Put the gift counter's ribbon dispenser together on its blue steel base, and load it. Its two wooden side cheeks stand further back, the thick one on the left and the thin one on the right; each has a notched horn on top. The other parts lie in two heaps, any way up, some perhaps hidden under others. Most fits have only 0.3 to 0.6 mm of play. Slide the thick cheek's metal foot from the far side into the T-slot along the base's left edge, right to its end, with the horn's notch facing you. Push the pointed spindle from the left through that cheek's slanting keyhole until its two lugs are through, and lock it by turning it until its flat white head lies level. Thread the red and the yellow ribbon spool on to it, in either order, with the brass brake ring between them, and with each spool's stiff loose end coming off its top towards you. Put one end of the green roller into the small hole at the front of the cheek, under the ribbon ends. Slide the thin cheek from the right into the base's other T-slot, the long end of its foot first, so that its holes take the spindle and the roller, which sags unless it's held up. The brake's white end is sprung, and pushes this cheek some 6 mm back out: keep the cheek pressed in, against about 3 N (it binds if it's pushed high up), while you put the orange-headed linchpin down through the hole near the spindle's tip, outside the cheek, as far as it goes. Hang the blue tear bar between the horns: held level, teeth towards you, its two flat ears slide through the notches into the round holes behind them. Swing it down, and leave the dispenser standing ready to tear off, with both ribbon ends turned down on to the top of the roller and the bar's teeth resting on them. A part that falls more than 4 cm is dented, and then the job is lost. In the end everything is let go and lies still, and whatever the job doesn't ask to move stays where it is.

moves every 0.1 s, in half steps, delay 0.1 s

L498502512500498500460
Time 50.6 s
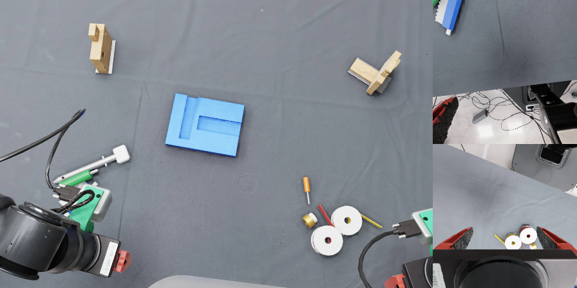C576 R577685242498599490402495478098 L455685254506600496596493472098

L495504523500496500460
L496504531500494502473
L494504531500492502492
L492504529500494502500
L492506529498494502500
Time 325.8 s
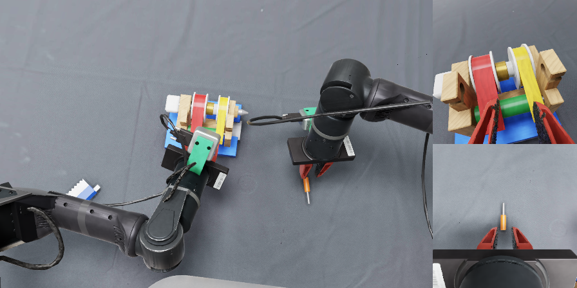C576 R545719287495593463401491491022 L498708306528553580592510462029

L502484502
L502486502
L502486502
L500488502
L501488504
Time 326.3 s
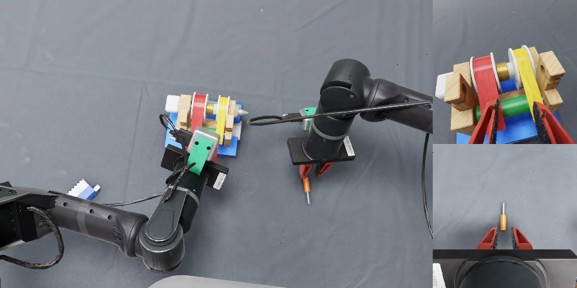C576 R545719287495593463401491491022 L498707306528553580592510462029

L501488504
L502488502
L500492502
L500496502
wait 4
R499512496
R499524494
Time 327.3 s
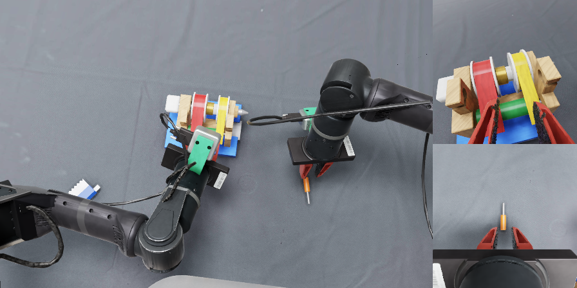C576 R545720287495593463401491491022 L499706306529552580592510461029

R499532492
R497534490
R495524493
R495522493
R496522497
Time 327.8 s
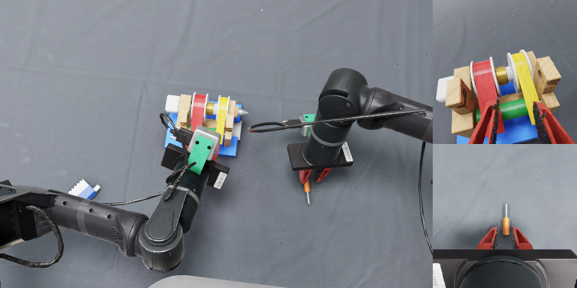C576 R546726286495593463401491492022 L499706306529552580592510461029

R495524495
R493522493
R491512495
R492504497
R492502499
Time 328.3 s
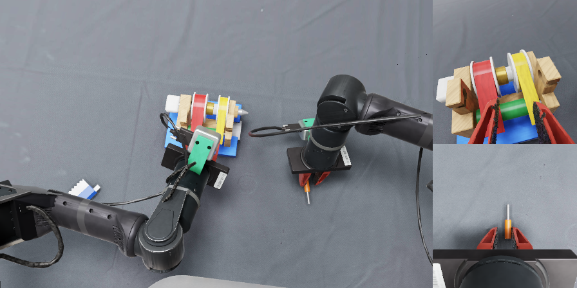C576 R546730285495593462401491492022 L499706306529552580592510461029

R492502501
R492500501502500502478
R492502501502500502478
R496500499500500500491
R496500499500500500491
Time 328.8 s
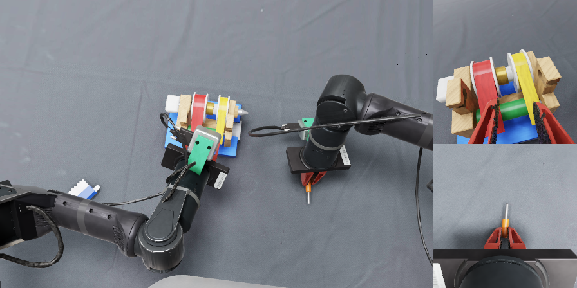C576 R546730285495593463401491492010 L499706306529552580592510461029

R498500498500500500491
hold
hold
R502490500
R502478500
R504468501
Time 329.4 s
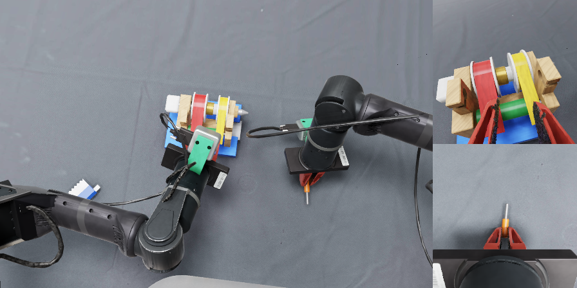C576 R545729285494593463401491492010 L499706306529552580592510461029

R507462507
R511464507
R511472505
R508484503
R506492503
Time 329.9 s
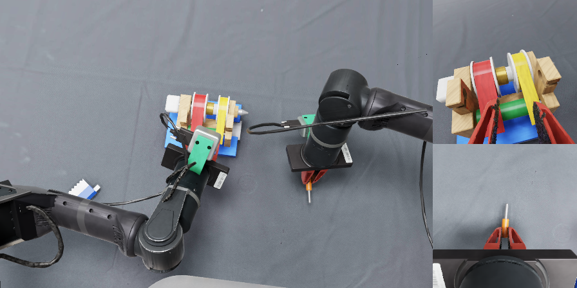C576 R545723285494593463401490491010 L499706306529552580592510461029

R504496501
R504496501
R504496501
R504496501
R504496501
R504498501
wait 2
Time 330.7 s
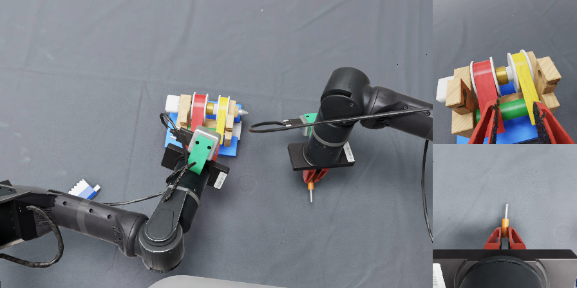C576 R546722285494593463401491492010 L499706306529552580592510461029

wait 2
R491494505499490510492
R482488513496482519492
R480488517498484516492
R478488519501484520492
R472486518500480526492
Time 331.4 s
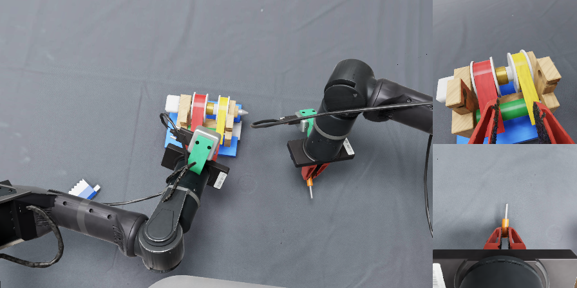C576 R544720287489591460404480481009 L499706306529552580592510461029

R484490516500486518492
R482490517502486518492
R476486517501480524492
R482490515500488518492
R482490517503488520492
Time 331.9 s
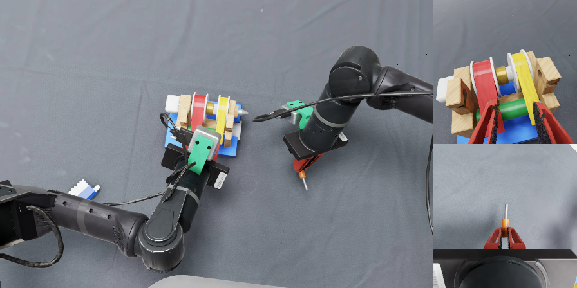C576 R540717290478588458413463467009 L499706306529552580592510461029

R478488517505482526492
R482490515504488518492
R482488515505488520492
R478486517505482526492
R482490515504490518492
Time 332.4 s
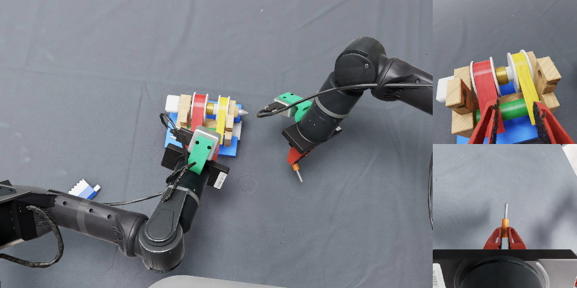C576 R537714294468584457427449454009 L499706306529552580592510461029

R480490515507490519492
R476488517510484527492
R484490514507490519492
R484490514506490517492
R478486517509484525492
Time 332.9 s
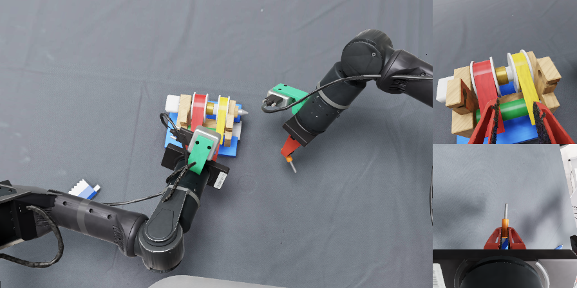C576 R533712297458580457443440444009 L499706306529552580592510461029

R482490515509490519492
R482490517511492519492
R480486517514486526492
R486490514509490519492
R484490516508492517492
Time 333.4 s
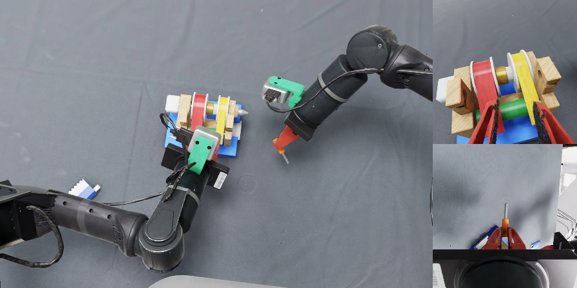C576 R529709300447574459463436433009 L499706306529552580592510461029

R478488517513488524492
R482490513511492519492
R482492515513492518492
R478488517518488526492
R476486519520488530492
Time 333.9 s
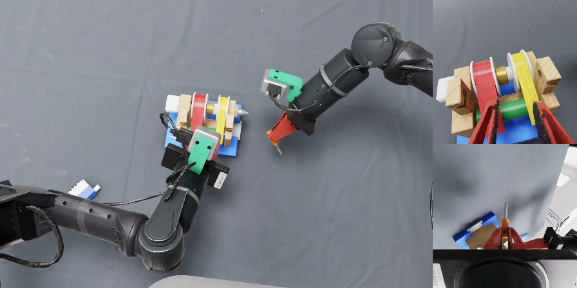C576 R526706304438568461481439423009 L499706306529552580592510461029

R474488518520488530492
R476488519522490527492
R476488519522490527492
R483494510512494517492
R483496510512496515492
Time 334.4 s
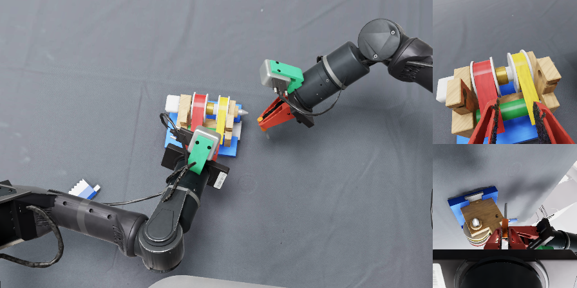C576 R521702309427559466504453412009 L499706306529552580592510461029

R478492513519492522492
R481496511514496516492
R481496511514496516492
R480490513521492521492
R483494510514496516492
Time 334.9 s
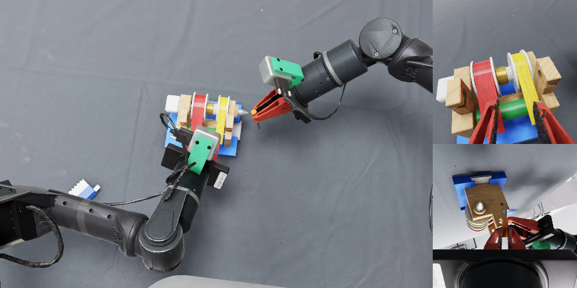C576 R518699312420551470515468406009 L499706306529552580592510461029

R481494511516498516492
R478492513523496521492
R485496510516496514492
R489500508511498509492
R487498508512498511492
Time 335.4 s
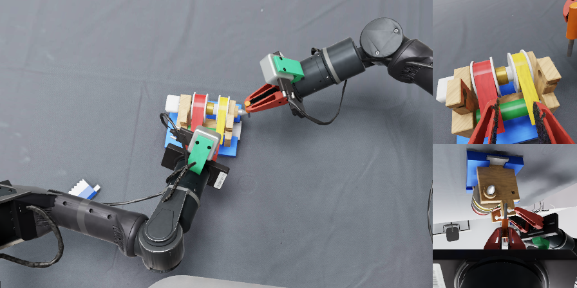C576 R515696315414544474522486403009 L499706306529552580592510461029

R485498506512498513492
R487500506512498511492
R488502504509500507492
R490506501504500503492
R492510499
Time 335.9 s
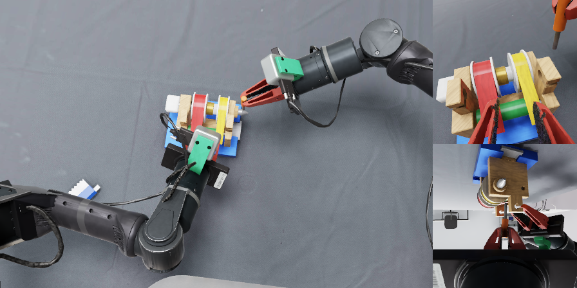C576 R513695317411540477524497403009 L499706306529552580592510461029

R492512499501500504492
R492512499
R494512499502500502492
R494510499
R494510499
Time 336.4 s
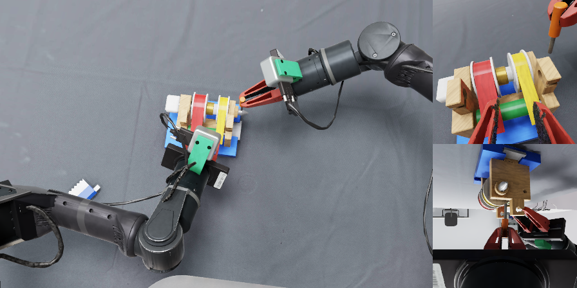C576 R513697317411539478524499403009 L499706306529552580592510461029

R494510499
R494510497
R494510499502498502492
R494510499
R494510497
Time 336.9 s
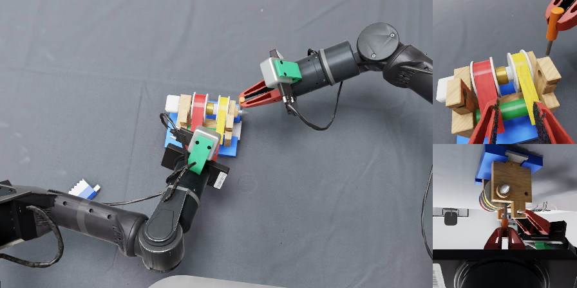C576 R513698318410539478524500403009 L499706306529552580592510461029

R494508497
R494510499
R494510499502500502492
R492508497
R494506497
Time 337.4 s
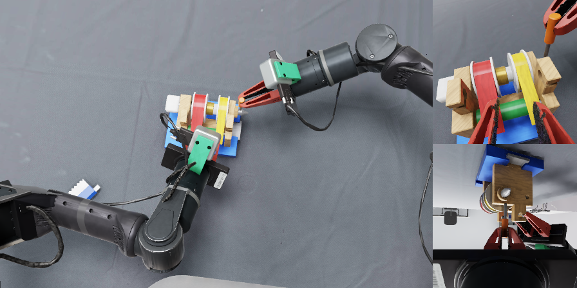C576 R512699318410538478524501403009 L499706306529552580592510461029

R494504497
R496504497
R496504497
R496504499
hold
hold
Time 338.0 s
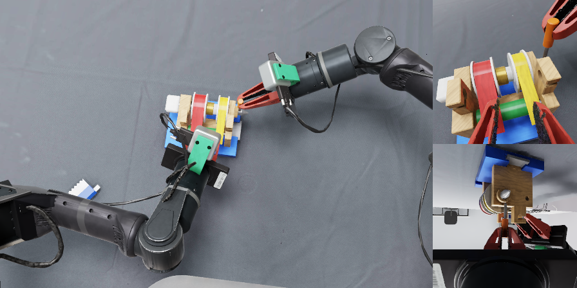C576 R512700317410538478524501403009 L499706306529552580592510461029

hold
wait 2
L500500488499502496494
L503500475497506494494
L502504467493506495500
L499508466491504495500
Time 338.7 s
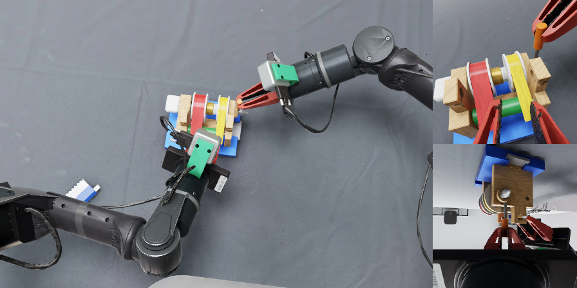C576 R511700317410538478524501403009 L499704304532551580591507459024

L501508466493506495500
L501508464493506495500
L499508474494502497500
L499506476496502497500
L502504471496504497500
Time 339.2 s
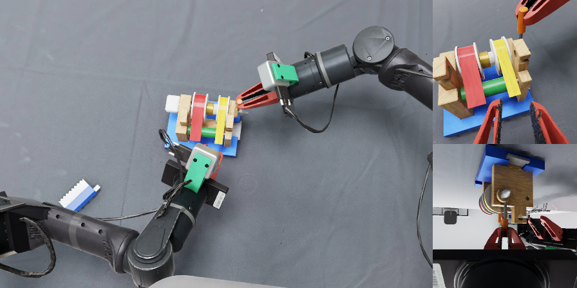C576 R511700317410538478524501403009 L500705297537553576589502455024

L501506466494506497500
L503506465491506495500
L504506467491504495500
L503506465491504495500
L503506463493504495500
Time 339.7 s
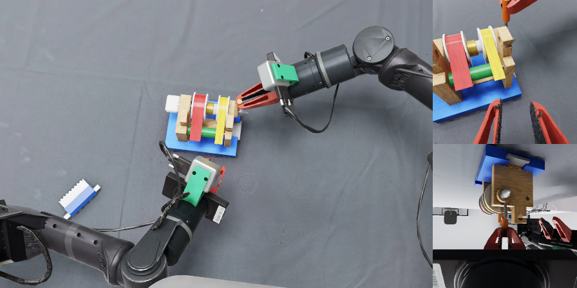C576 R511700317410538478524501403009 L502705290542555572587497452024

L500506474494504497500
L505510475491506495500
L511510474487508492500
L512512470485508490500
L507510477489506493500
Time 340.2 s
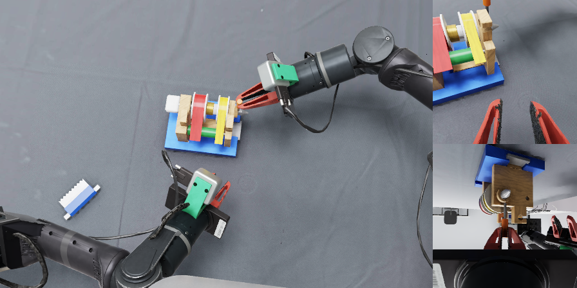C576 R511700317410538478524501403009 L504706284549558565584488447024

L509512495498500500500
L515516506504496503500
L522518513507494505500
L525518509505496505500
L524514513505498505500
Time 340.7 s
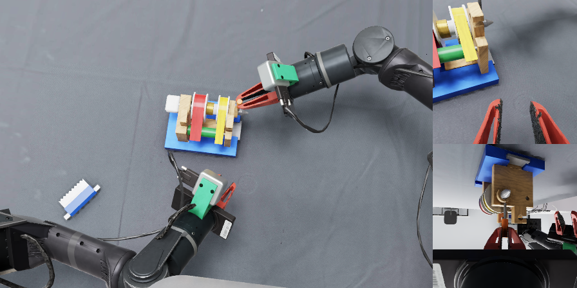C576 R511700317410538478524501403009 L507708284548557567585489448024

L519514520
L515512524503498504500
L516510528504496503500
L518510528504496503500
L518510526
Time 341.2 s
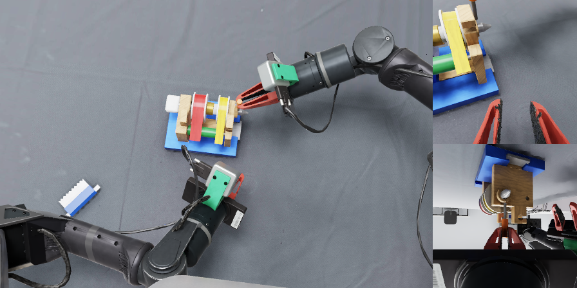C576 R511700317410538478524501403009 L510711289544557569586494450024

L518508528504498503500
L513506520
L515508518502498502500
L515510522
L516512526503498504500
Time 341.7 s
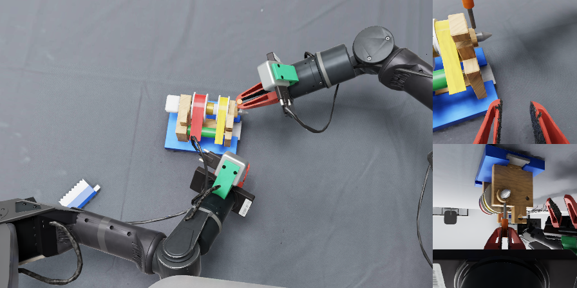C576 R511700317410538478524501403009 L513714295542556572587497451024

L516512526
L518514526502498502500
L515512524502498502500
L515512520
L513512518
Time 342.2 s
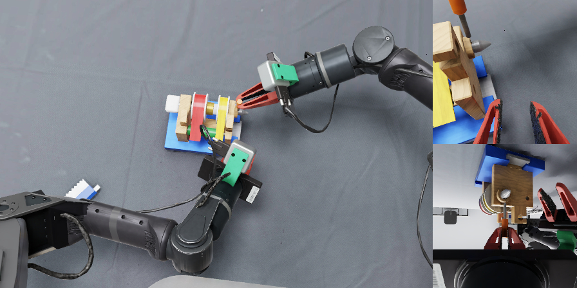C576 R511700317410538478524501403009 L516717301539556573588501453024

L510512517
L508512517
L508512515
L508510513
L499506508
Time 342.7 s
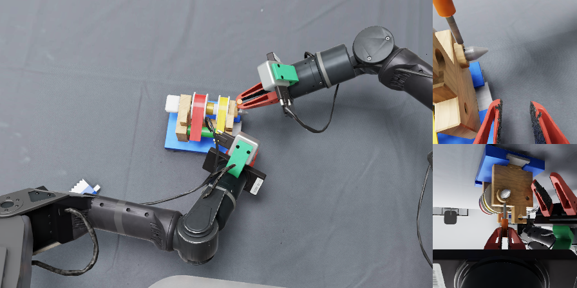C576 R511700317410538478524501403009 L518719305539555574588501453024

L495504505
L488504504
L488504504
L484504504
L488504504500498502500
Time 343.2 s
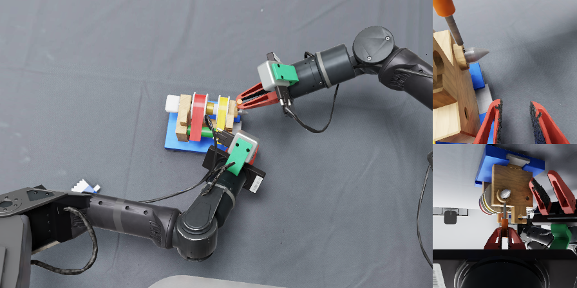C576 R511700317410538478524501403009 L517719305540555573588500452023

L487504506
L485506506
L485506506500496502500
L481506507
L481506507501496504500
L479506509501494504500
L479506509501494504500
L477506509501494504500
L477506509501496504500
L475508509501494504500
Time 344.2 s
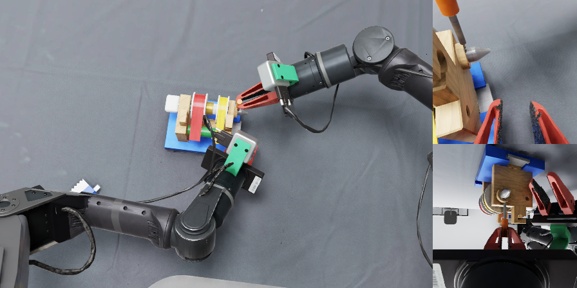C576 R511700317410538478524501403009 L517719305540555573588500452023

L473508512501494504500
L473508512501494504500
L471508512501494506500
L471510512501494506500
L472510514501494506500
L472510514501494506500
L472508514501494506500
L472510514501492506500
L472510514501492506500
L471508512501494506500
L475508511501494504500
L479508511501496504500
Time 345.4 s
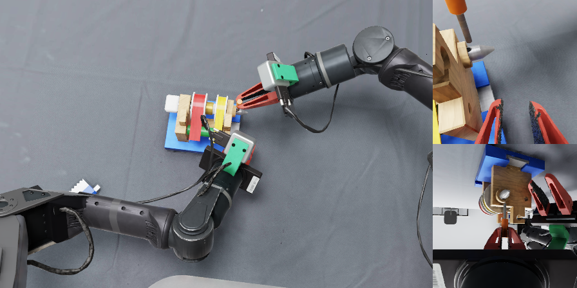C576 R511700317410538478524501403009 L516719305540555573588500452022

L483506508
L485506508
L485506508
L485506508
L485506508
L485506508
L485506508
L485506508
L485506508
L485506508
L485506508
R500502500 L487506508
R498504500 L485506508
R498504500 L485506508
R496504501 L485506508
R496504503500498502492 L485506508
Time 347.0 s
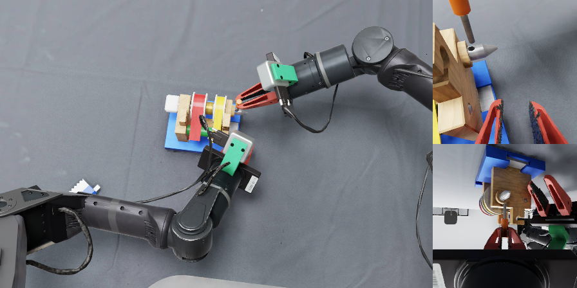C576 R511700318410538478524501403009 L515719305539555573588500453022

R496506501 L485506508
R498504498 L485506508
L485506508
L485506508
L485506508
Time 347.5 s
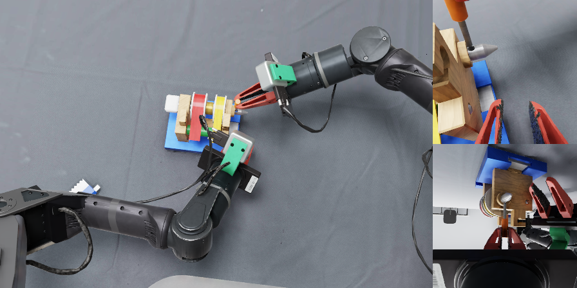C576 R511701318410537478525502403009 L515719305539555573588500453022

L485506508
L485506508
L485506508
L485506508
L485506508
L485506508
L485506508
L485506508
L485506508
L487506508
L485506508
L485506508
L487506508
L485506508
R500502500 L485506508
R500504500 L485506508
R500506500 L487506508
R500506500 L485506508
R498504498 L485506508
R496504499 L487506508
R498502498 L485506508
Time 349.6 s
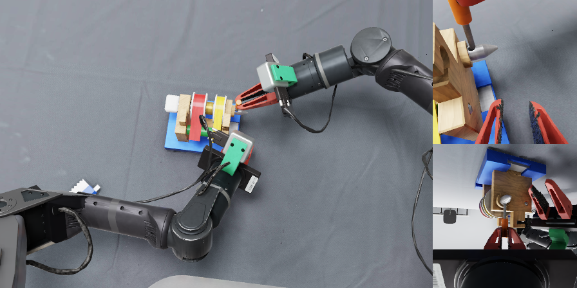C576 R511702318410537478525502403009 L515719305539555573588500453022

L485506508
L485506508
L485506508
L485506508
L485506508
L487506508
L487506508
L487506508
L485506508
L485506508
L485506508
L487506508
L485506508
R498492502 L485506508
R497484504498500498492 L487506508
R499486504 L487506508
R499490504 L485506508
R498492502 L485506508
R498494502 L487506508
R498494502 L485506508
R498494502 L485506508
R498494502 L487506508
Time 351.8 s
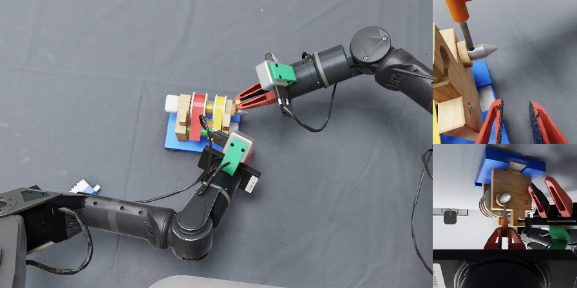C576 R511701318410537477524500403009 L515719305539555573588500453022

R498496502 L487506508
L485506508
L487506508
L485506508
L485506508
